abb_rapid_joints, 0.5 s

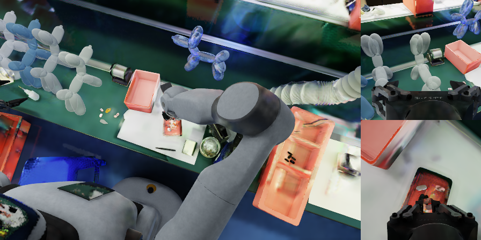R joints -139 -79 65 96 135 -27 16, 459 -51 21, 13 11 -98, 67 -75 0, 16. L joints 143 -54 -113 -122 -51 34 51, 296 463 275, 75 -29 -60, -37 -93 -2, 102. Camera 144 -198 966, 31 11 -94, 33 -95 0
T_ROB_R: MoveAbsJ [-138.8,-79.1,65.1,95.8,135.1,-27.1,16.1], vmax, fine, tool0;
T_ROB_R: g_MoveTo 16.4;
T_ROB_L: MoveAbsJ [143.0,-53.7,-113.0,-122.3,-51.2,33.9,51.3], vmax, fine, tool0;
T_ROB_L: g_MoveTo 101.6;

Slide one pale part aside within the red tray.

T_ROB_R: MoveAbsJ [-136.2,-77.2,65.0,99.8,135.5,-26.7,17.1], vmax, fine, tool0;
T_ROB_R: g_MoveTo 12.3;
T_ROB_L: g_MoveTo 101.8;
